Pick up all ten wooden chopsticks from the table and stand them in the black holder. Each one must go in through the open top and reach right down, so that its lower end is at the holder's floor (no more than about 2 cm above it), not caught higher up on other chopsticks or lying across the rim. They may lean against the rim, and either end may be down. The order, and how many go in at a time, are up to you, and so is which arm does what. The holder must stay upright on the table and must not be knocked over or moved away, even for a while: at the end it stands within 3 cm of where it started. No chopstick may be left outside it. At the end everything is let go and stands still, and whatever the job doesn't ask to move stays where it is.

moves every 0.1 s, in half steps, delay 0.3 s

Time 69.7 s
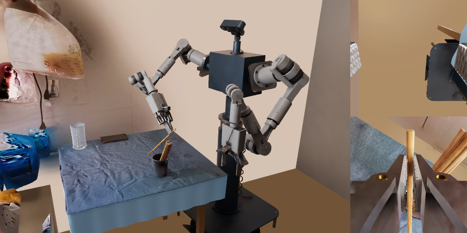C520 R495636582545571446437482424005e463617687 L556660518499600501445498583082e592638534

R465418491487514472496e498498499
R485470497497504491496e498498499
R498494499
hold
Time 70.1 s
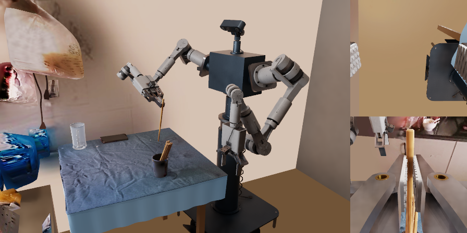C520 R485601573553538424417502444005e463617687 L556660518499600501445498583082e592638534

hold
hold
R497522498e506512506
R493580496e523540520
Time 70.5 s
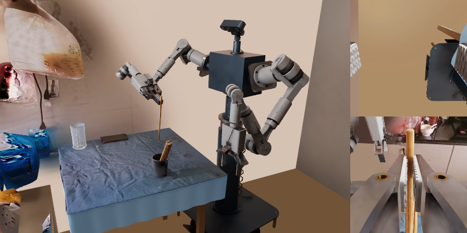C520 R484599573553536423417504445005e463618688 L556660518499600501445498583082e592638534

R495642497e539566536
R501680503e551578546
R505672511e552570545
R508618513e537546532
R504550508e516520516
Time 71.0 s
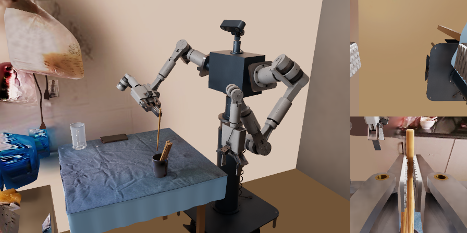C520 R482619572553536423417502444005e467625692 L556660518499600501445498583082e592638534

R502510501
hold
hold
hold
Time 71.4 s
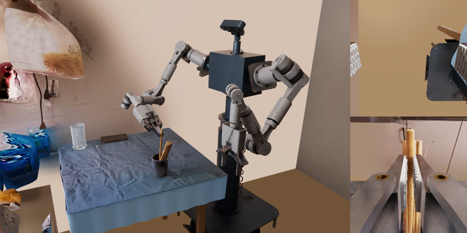C520 R484641574553537424417504444005e474634698 L556660518499600501445498583082e592638534

hold
R499500502500500500532
R498498503500500500532
R499498502500500500527
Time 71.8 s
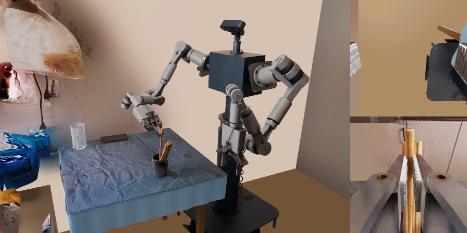C520 R484641574553537424417504444005e474634698 L556660518499600501445498583082e592638534

R499500502500500500509
hold
hold
hold
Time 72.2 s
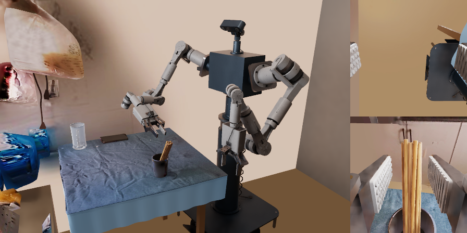C520 R484640574553537424417504444036e474634698 L556660518499600501445498583082e592638534

R472464532498500499500e478496519
R429400595e435482550
R422392609e427478559
R459448557e462486532
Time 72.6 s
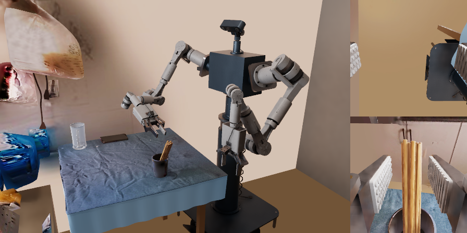C520 R483639575554536424417504444036e472633699 L556660518499600501445498583082e592638534

R489492512
hold
hold
hold
